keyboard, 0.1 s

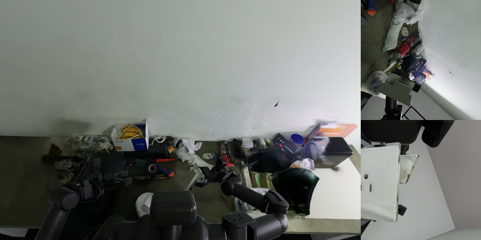R 80 908 418, -84 -47 -28, -38 13 92, 86. L -235 892 408, 91 20 37, 41 -60 -68, 92. Camera 1206, 2 74 67, 100 -2 0

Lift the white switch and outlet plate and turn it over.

R> a6 r8 w1 k2 e1 j3 x41
